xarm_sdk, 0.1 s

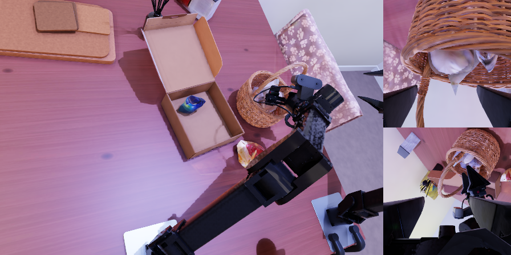R 340 -311 273, 47 73 -49, -83 17 -54, 67. L 388 -135 135, 74 -30 -60, 30 95 -11, 80. Camera 14 501 743, 37 -40 -84, -19 -91 36
right.set_servo_cartesian([340.1, -311.3, 273.4, -132.6, 43.2, -65.3])
right.set_gripper_position(651)
left.set_servo_cartesian([387.5, -134.8, 135.1, -169.7, 52.1, 170.7])
left.set_gripper_position(776)

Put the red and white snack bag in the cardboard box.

right.set_servo_cartesian([340.2, -311.4, 273.4, -132.6, 43.2, -65.3])
right.set_gripper_position(640)
left.set_servo_cartesian([356.9, -126.0, 151.0, -176.2, 49.3, 157.9])
left.set_gripper_position(780)
